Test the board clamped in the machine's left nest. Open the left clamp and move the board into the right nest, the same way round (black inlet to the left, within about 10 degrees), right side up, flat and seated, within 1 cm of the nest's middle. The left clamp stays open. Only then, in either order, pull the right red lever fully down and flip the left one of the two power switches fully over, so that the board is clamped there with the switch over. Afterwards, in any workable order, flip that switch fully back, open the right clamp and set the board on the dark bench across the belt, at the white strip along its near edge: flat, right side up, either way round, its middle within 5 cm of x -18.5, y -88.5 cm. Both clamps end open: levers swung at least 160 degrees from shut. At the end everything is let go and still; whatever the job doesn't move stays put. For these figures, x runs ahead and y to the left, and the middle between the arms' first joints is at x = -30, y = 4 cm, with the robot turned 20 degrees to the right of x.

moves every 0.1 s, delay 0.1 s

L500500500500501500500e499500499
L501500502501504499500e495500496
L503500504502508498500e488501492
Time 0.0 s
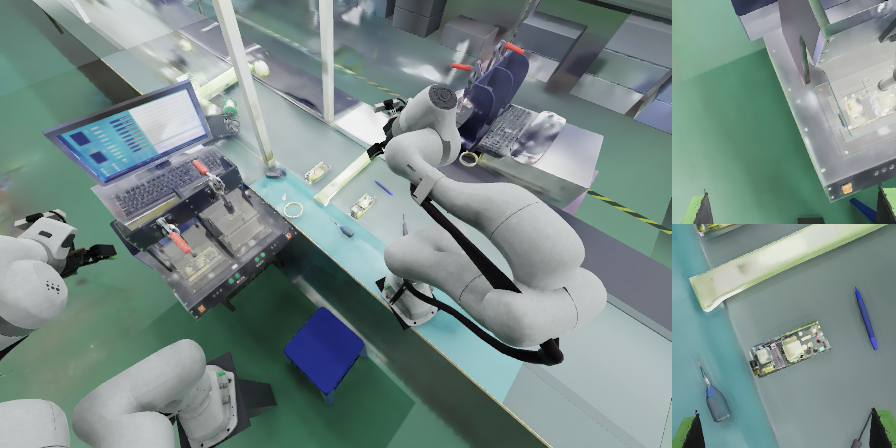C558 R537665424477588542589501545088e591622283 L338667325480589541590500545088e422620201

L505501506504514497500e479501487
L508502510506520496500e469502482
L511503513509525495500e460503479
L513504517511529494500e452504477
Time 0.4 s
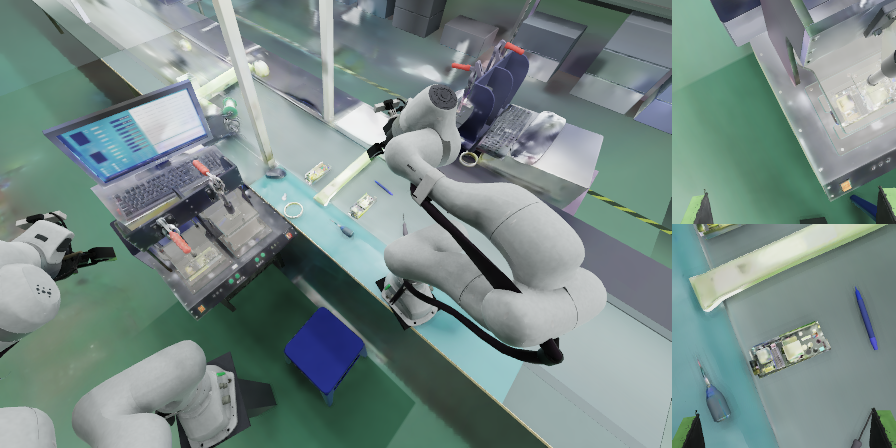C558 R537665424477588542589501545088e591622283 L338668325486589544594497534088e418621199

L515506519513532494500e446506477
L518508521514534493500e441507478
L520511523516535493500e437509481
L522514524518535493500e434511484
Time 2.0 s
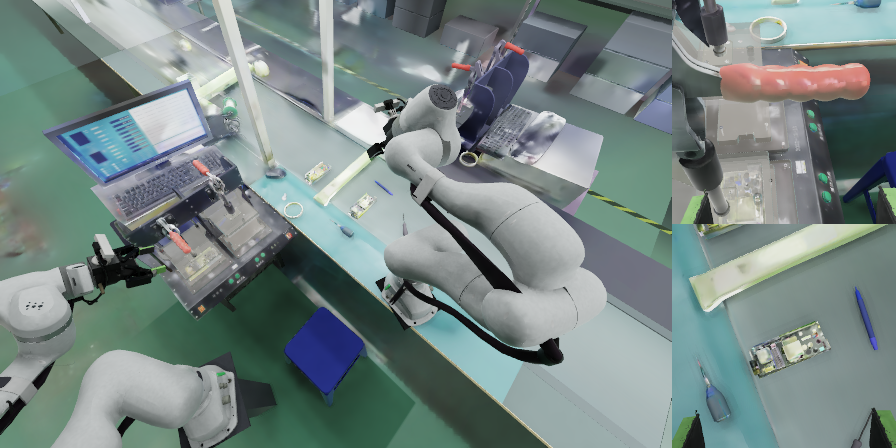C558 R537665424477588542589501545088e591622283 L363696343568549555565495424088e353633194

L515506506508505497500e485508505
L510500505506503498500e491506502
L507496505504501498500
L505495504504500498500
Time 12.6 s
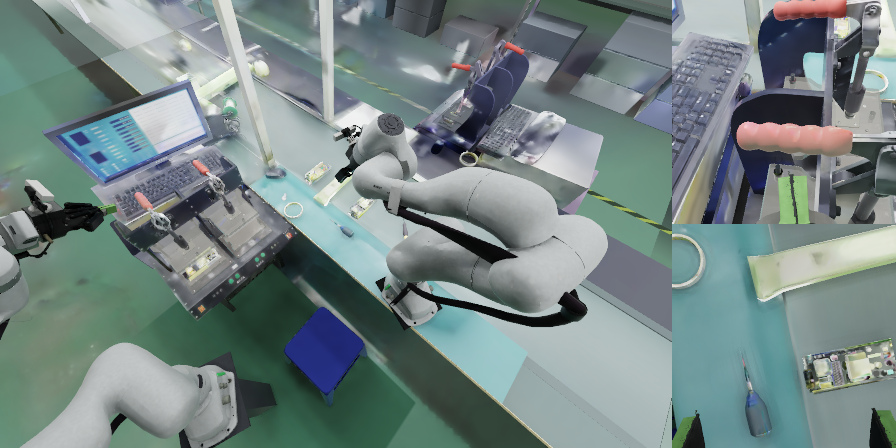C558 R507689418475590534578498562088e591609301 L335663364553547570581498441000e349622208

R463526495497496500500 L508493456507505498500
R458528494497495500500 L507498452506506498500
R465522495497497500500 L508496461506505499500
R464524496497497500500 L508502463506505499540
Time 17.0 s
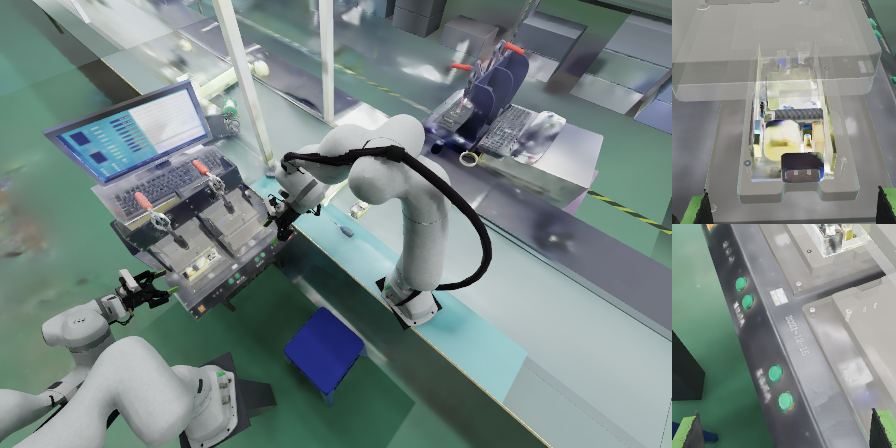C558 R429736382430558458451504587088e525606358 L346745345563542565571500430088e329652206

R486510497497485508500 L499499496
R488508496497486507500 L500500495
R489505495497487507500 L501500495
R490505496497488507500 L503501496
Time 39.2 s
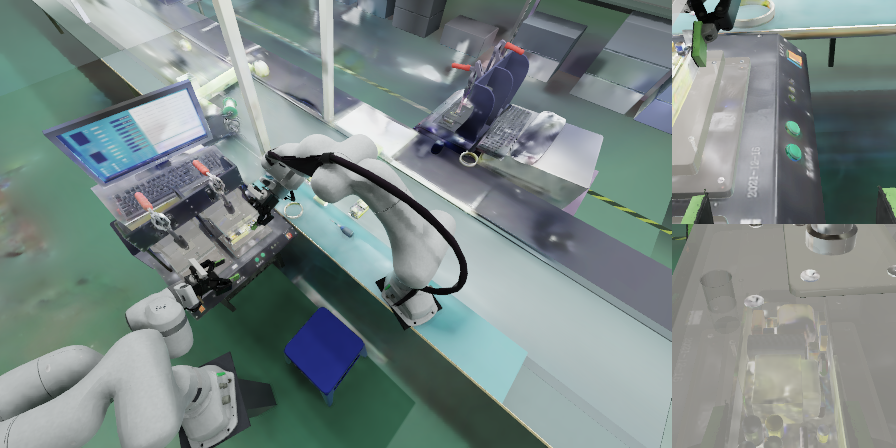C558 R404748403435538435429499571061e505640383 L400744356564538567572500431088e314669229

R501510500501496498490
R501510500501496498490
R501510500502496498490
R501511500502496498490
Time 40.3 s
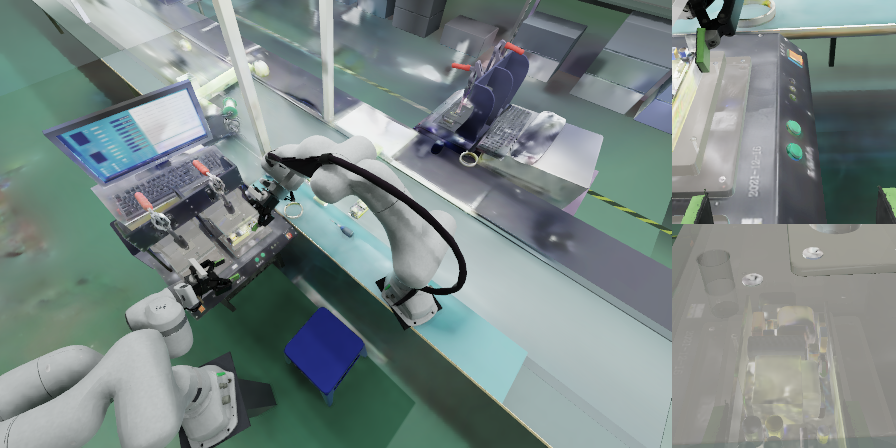C558 R404750403436539433428499569061e505642384 L399744356564538567572500431088e314669229

R501506500
R501504500
R501502500
R501502500
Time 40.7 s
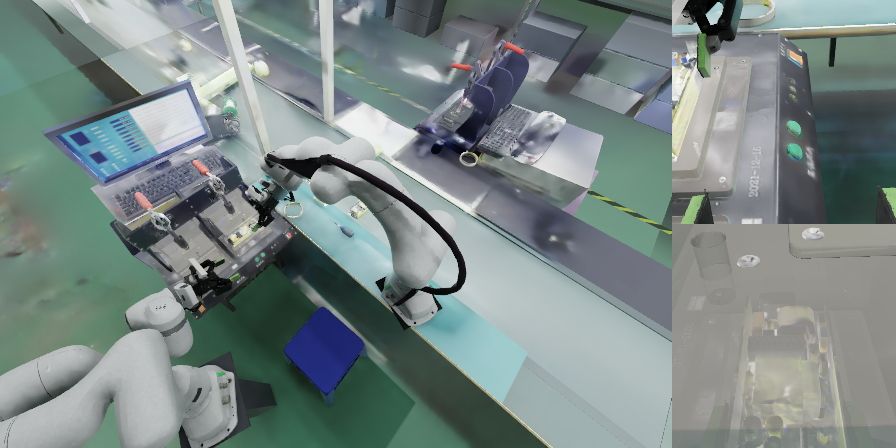C558 R404752403437539433427499568061e504643384 L399744356564538567572500431088e314669229

R501502500
R501502500500500499518
R501502500500500499518
R501502500501500499518
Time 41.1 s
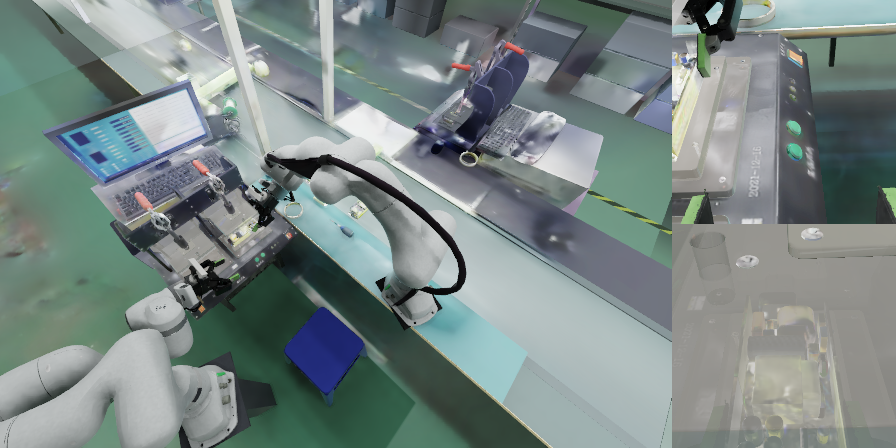C558 R404752403438540433427500568063e504643384 L399744356564538567572500431088e314669229

R501501500501500500514
R499497500
R498495499
R498495499
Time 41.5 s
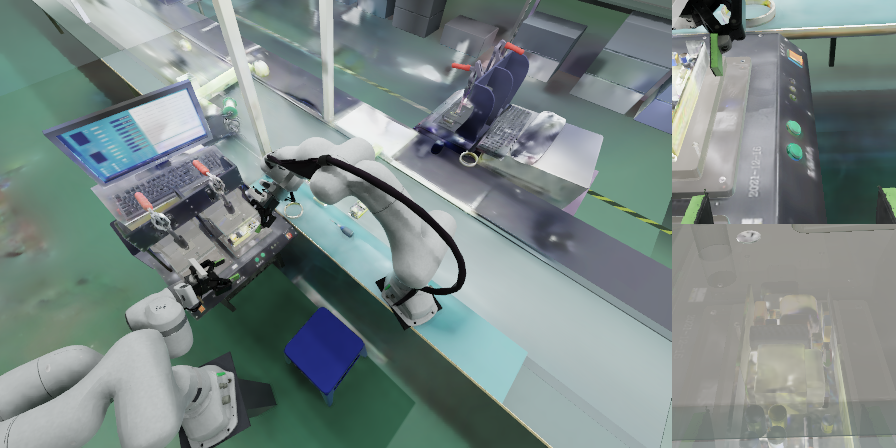C558 R405753403438541433427500568079e504643384 L399744356564538567572500431088e314669229

R499495499
R499496500
R500496500
R500497499
R501497499
R509494508 L500499499496500503460
R517490516 L499499498493500506460
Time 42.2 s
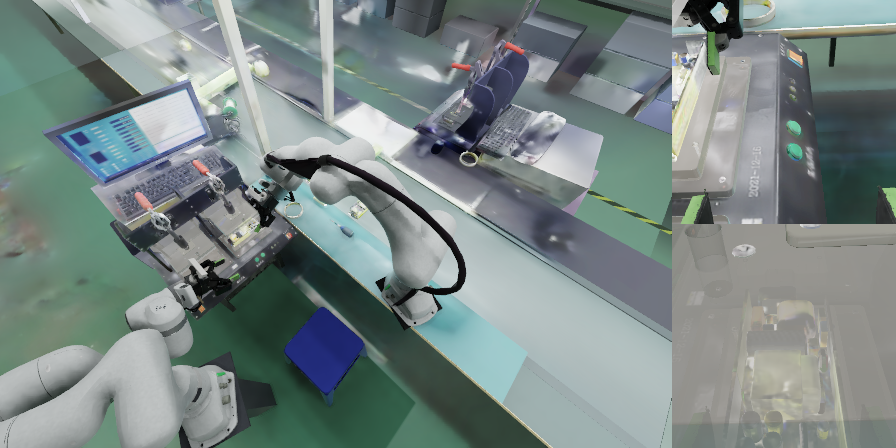C558 R404752403438540433426500568079e504643384 L399744356564538567572500431088e314669230

R526486525 L498499497487500512460
R534483530 L498500493481501516460
R538481531 L499503487475502521460
R540480530 L498507481472503524460
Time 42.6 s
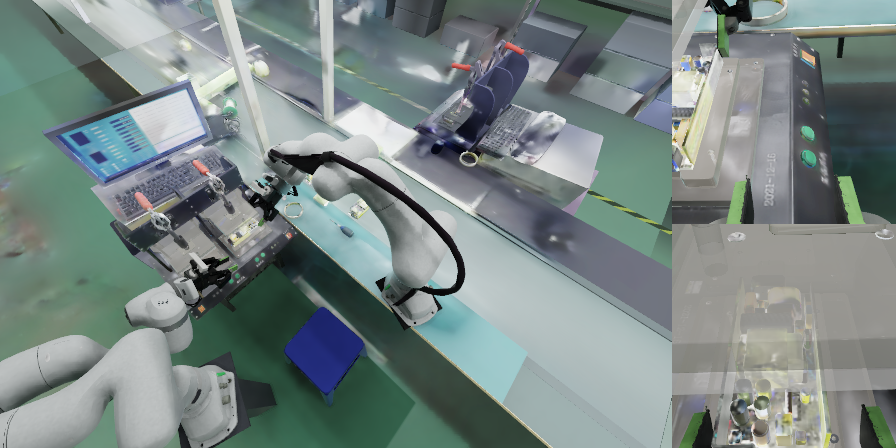C558 R409749411437542434427498568079e507642386 L399742359561544566574500432041e314662237

R537474524498499499460 L495510476472503526467
R533467519499499499460 L491513473473502526483
R526468511499499498460 L488514473477501523493
R520462504499500497460 L487515473479500520500
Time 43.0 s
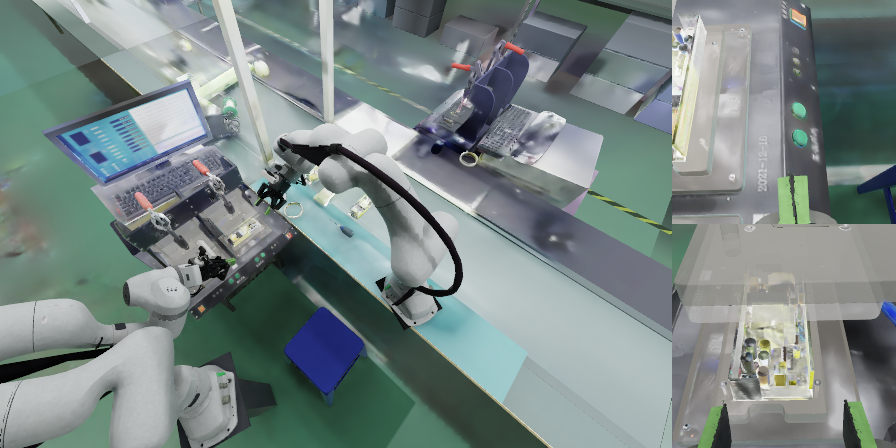C558 R418743420437542434427497568056e511638389 L400740359553565554572499430001e322633254

R517457498499500497460 L486515475480499518500
R516452496499500496462 L487513477481499517500
R515461495499500496471 L488512481484498515500
R516459495499500496486 L485511481484498515500
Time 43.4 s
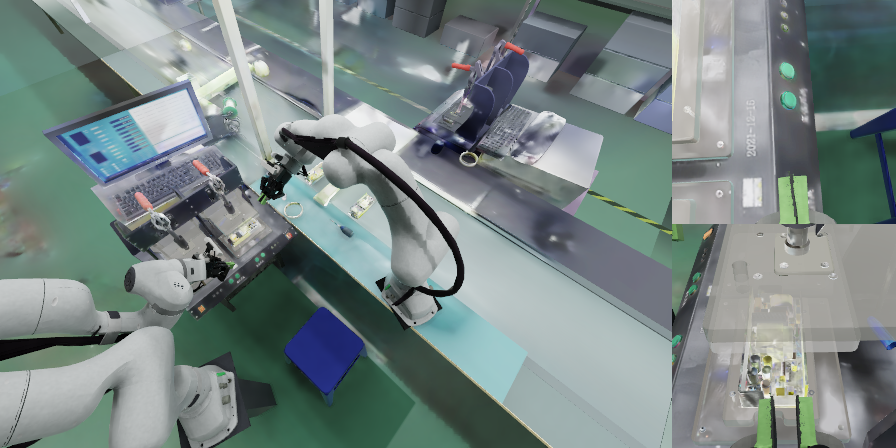C558 R420731423438544435427497568007e515631387 L400741355545578543570499429000e338614260

R516459496499500496500 L482511482484497516500
R516456496499500496500 L481510482483497516500
R515464496499500496500 L481511484485497515500
R515462496499500496500 L481513483484496515500
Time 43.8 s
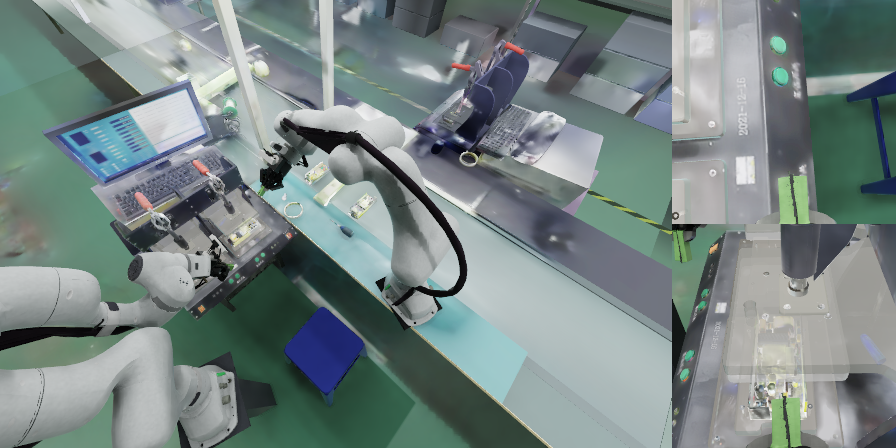C558 R422719424438546436427497568000e519624383 L399741353537586535570499428000e353604260

R515460495499500496500 L481514482483496516500
R515456496499499496500 L482514481482496516500
R514465496499500496500 L483515482484496514500
R512463496499500496500 L481518480484497514500
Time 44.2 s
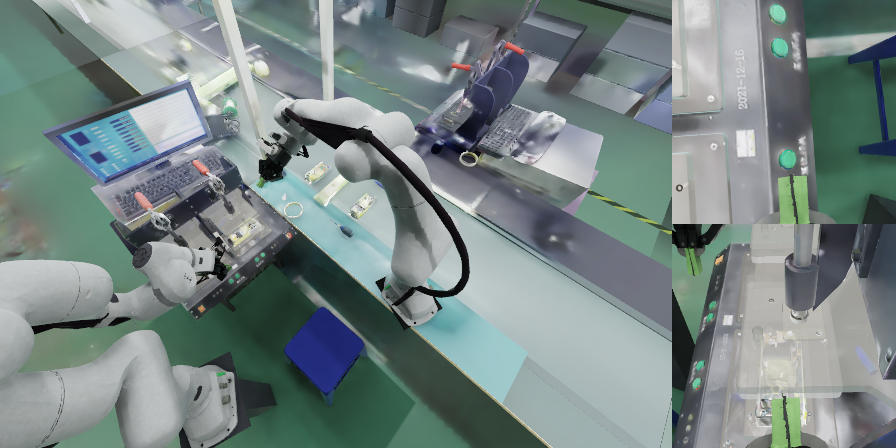C558 R424707424439548437427497568000e523618380 L397740351527593527570500429000e369597259

R511461497500500495500 L482519478483497514500
R510457497500500495500 L483518476482497515500
R509464497500500495500 L486517479485497512500
R504462498501500495500 L484519477485496512500
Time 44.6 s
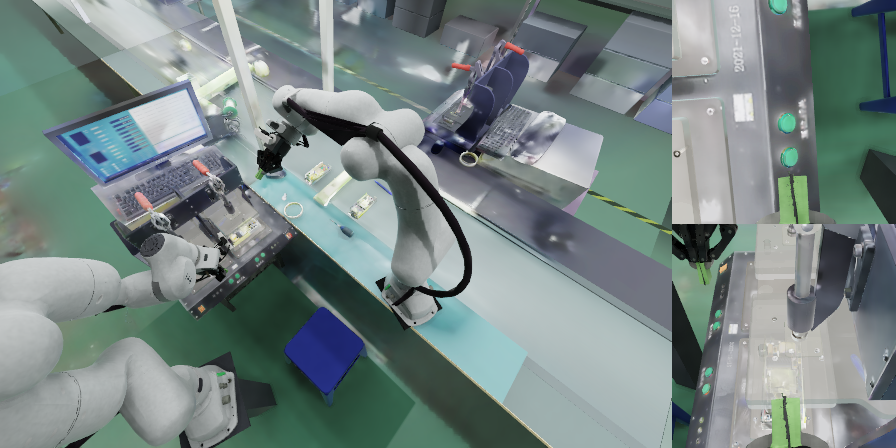C558 R425694425440551439427497568000e528613376 L393741347515598515570501429000e379595258

R499461499501499494500 L483522473484497512500
R495458501502499494500 L481523469482497514500
R495466501501499494500 L484521473484497512500
R490467502502499494500 L480524469486497511500
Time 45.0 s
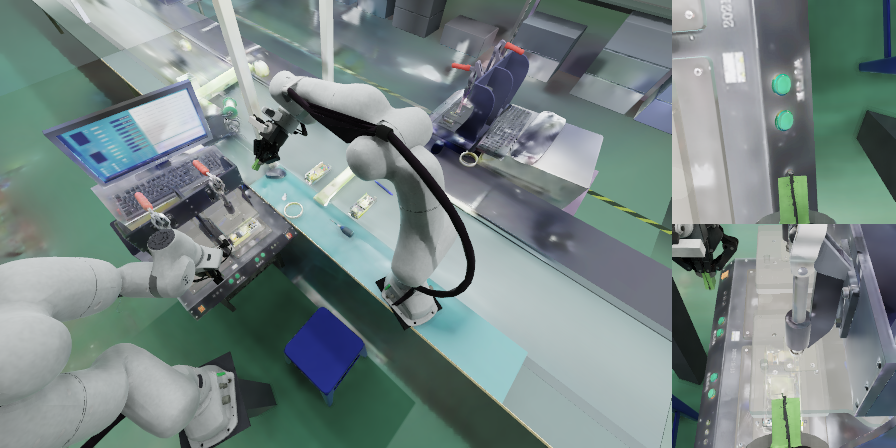C558 R424683425441555440427497569000e530610374 L390742343506600507570500429000e381595257

R486467502502499493500 L476528463487497510500
R481463503503499492500 L472532456486497510500
R484470503503499493500 L477529459488496508500
R479472504503499493500 L478529456488496508500
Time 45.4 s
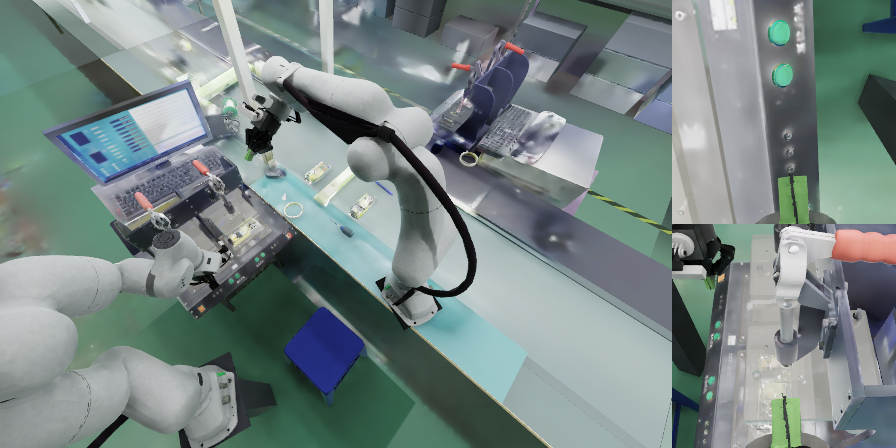C558 R420672426443559443427497569000e530609373 L384746337498600499570501429000e383595258

R475474505503499492500 L478529454489497508500
R470474506504499491500 L475531449488497508500
R473482506503499492500 L480528456489497506500
R466494506503499493500 L482526458490497506500
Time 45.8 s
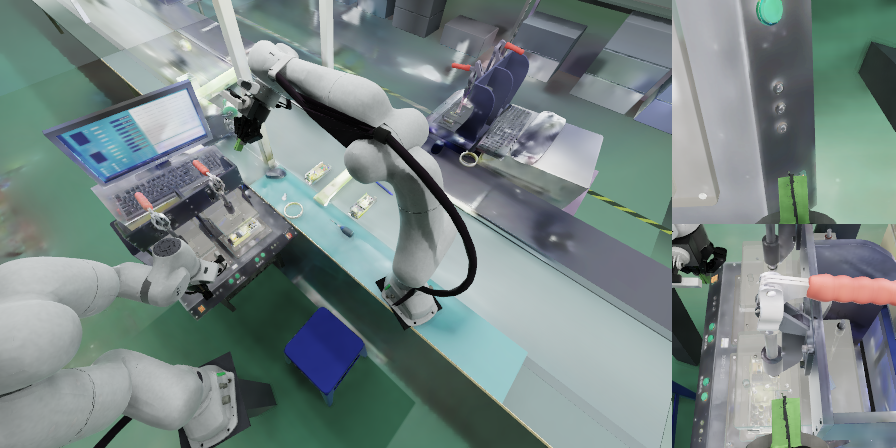C558 R414661427446564446428497569000e528611373 L377751328492600494571501429000e383595260

R460506506503499493500 L484525461491497506500
R453513506503499492500 L483525460491497506500
R452524505502499493500 L488522466492497504500
R455531504501499495500 L493518473494497503500
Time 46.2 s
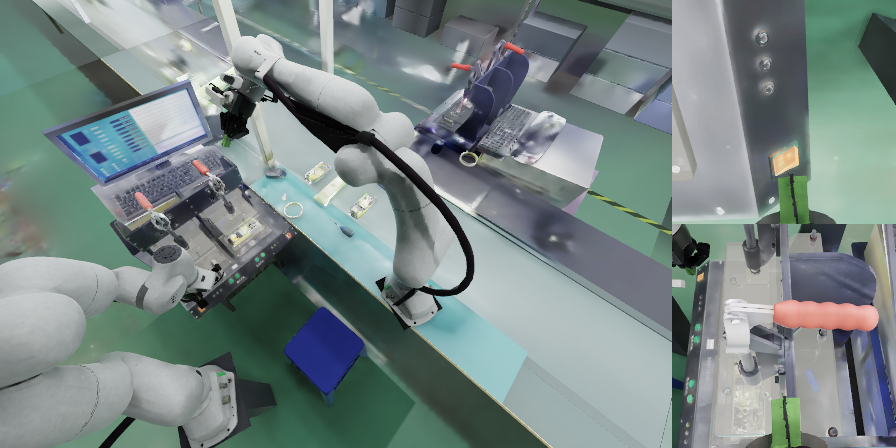C558 R402660427449569449428497569000e520618377 L372755321487599488570501429000e383595261

R463535504500498496500 L497515480495497502500
R470533504500499496500 L499514482495497501500
R478523504500500497500 L499513483495497501500
R481517503 L499513483495497501500
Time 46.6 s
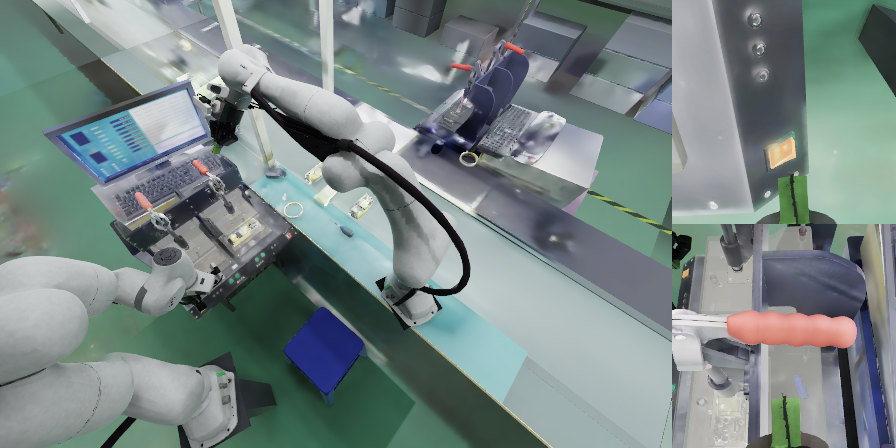C558 R393669428451570448427499568000e513627381 L371755319487598488570500429000e383595263

R484513502 L499512484496497501500
R485512501 L499509489497497501500
R486513500 L500505495
R487514500
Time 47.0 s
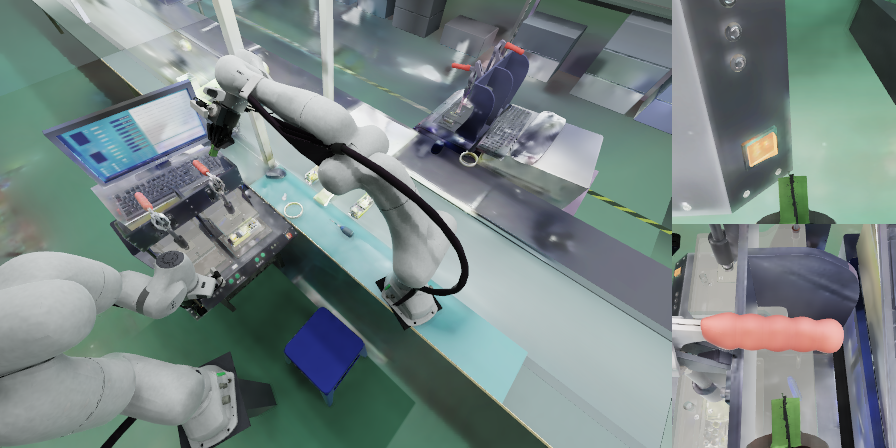C558 R390671428451570448427498568000e511631382 L371758315487598484572498431000e384595266

R487514500 L501498502
R487514501 L500497503
R487513501 L500497503
R489511501 L500497503
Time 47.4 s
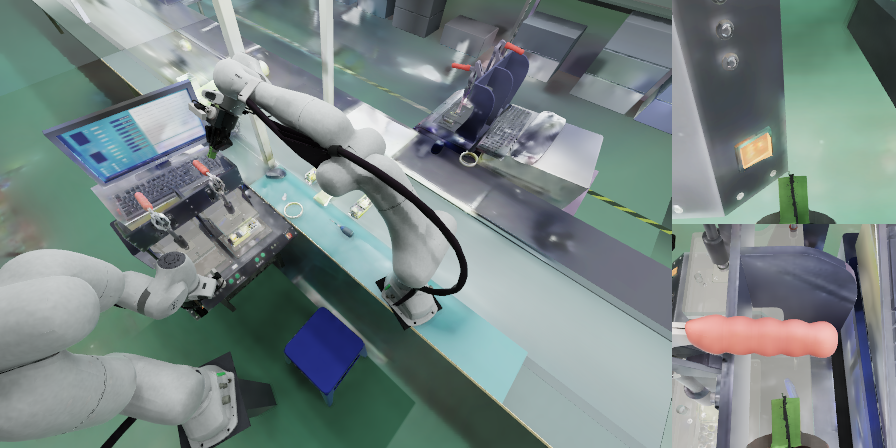C558 R388673428451570448426499568000e509634383 L371759315486598483573498431000e384596267

R492509500 L500497503
R494508500 L500497502
R495506500 L500498501
R495506500 L501498500
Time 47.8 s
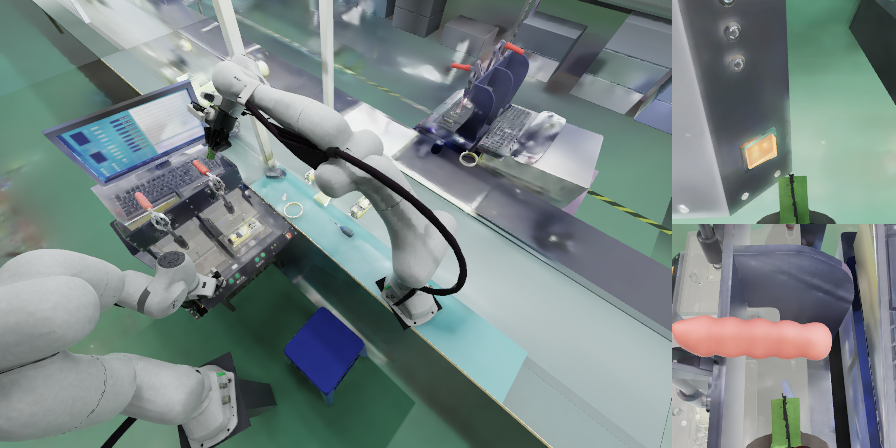C558 R387674428451570448426499568000e508636384 L371759315486598483573499431000e384596267

R495506500 L501498500
R496506500 L501498500
R498505499 L501498500
R500503499 L501498500
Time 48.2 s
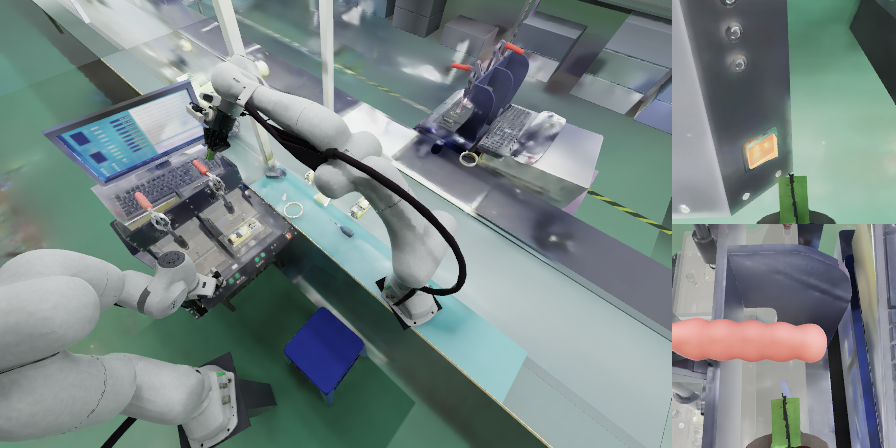C558 R386676429451571449427499569000e507638384 L370759316486598483573499431000e384596267

L501498499
R502498499
R503497499
R503498499
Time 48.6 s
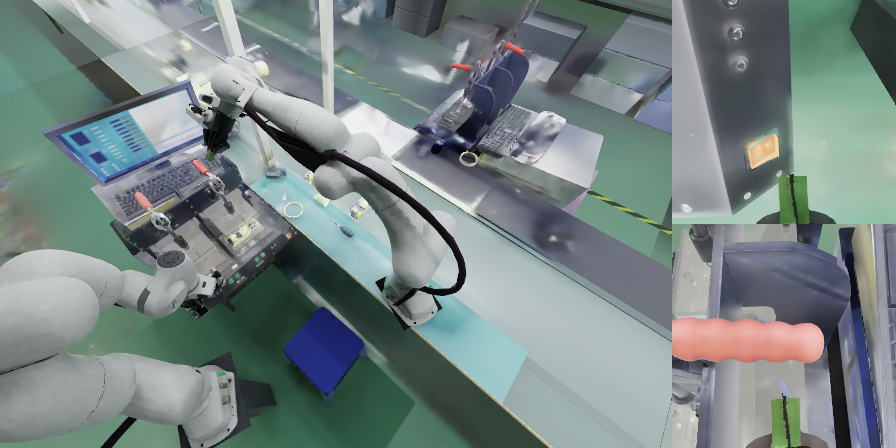C558 R385676428451571449427500568000e507639385 L371758316486598484573499431000e384596267

R502499500
R502500500
L501501498
L501501498
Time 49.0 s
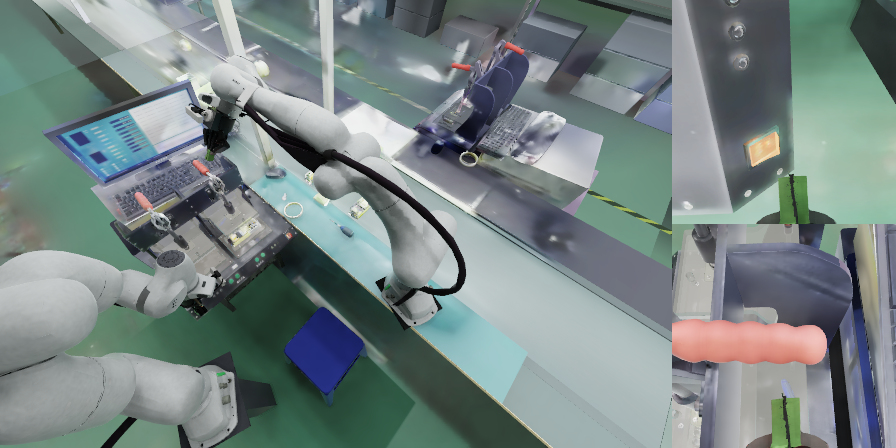C558 R385676428452571449427500568000e507639385 L370758316486598484573499432000e384595266

hold
hold
hold
hold
hold
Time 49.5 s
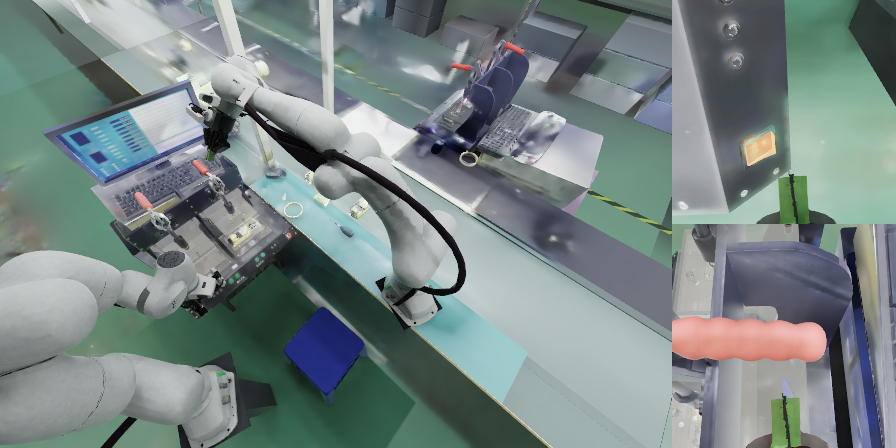C558 R385676428452571448427500568000e507639385 L371758315486598483573499432000e384595266

hold
R497505495
R493511491
R488518486
R484524483
R481526482
R481527482
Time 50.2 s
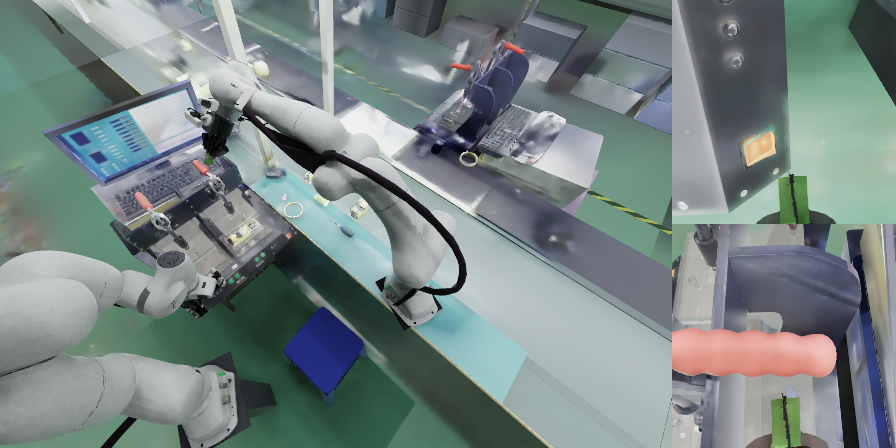C558 R383680424452570447427502568000e506639384 L371758315486598483573499432000e384595266

R484523486
R486520490
R490509494501499502500
R492500498500499504500
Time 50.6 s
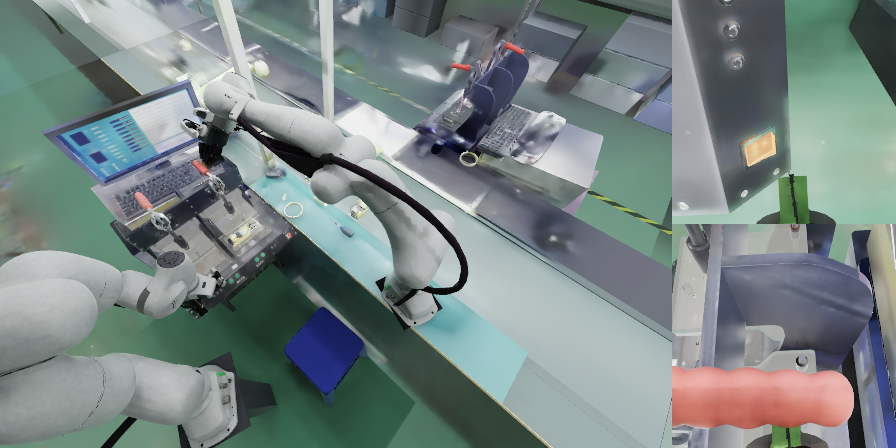C558 R379685420453570447427503568000e504639382 L371758315486598483573499431000e384595266

R494487498497500507500
R494476498494500509500
R497463494491500513500
R499452489487500516500
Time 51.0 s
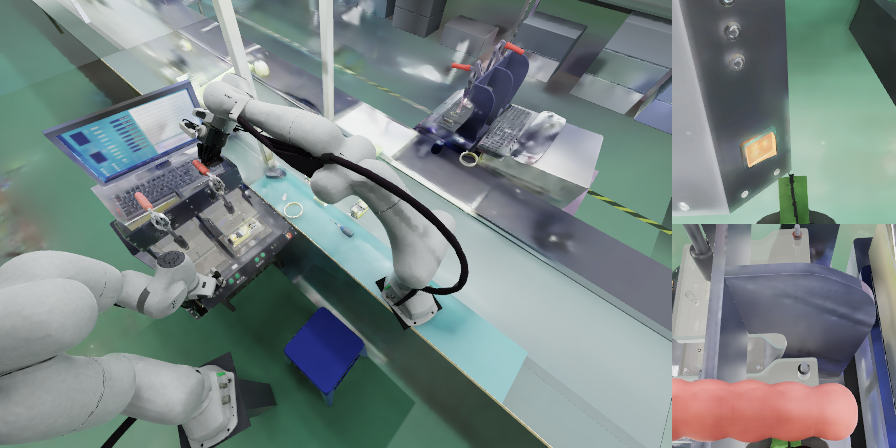C558 R379683419451567445427502568000e505638382 L371758315486598483573499431000e384595266

R504445479485500518500
R508441471483500518500
R514444464483500518500
R518448459483500518500
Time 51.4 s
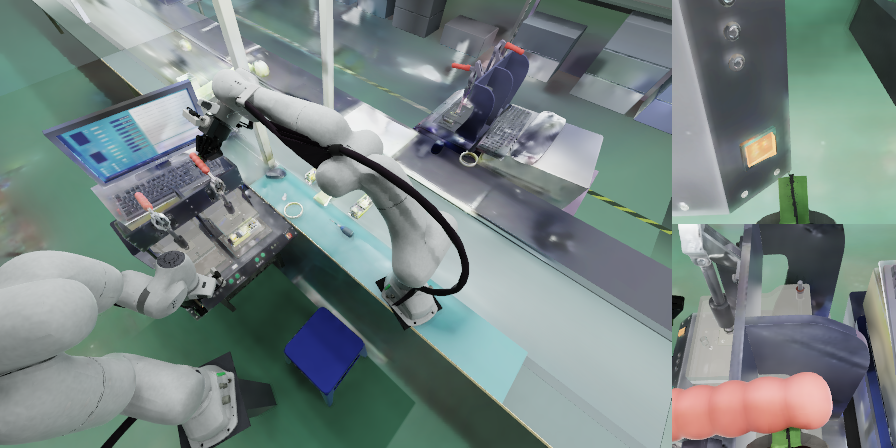C558 R380670416443552437426501568000e511632382 L371758315486598483573499431000e384595266

R522457457484501517500
R526465457485501516500
R530477459489502511500
R532485462493503508500
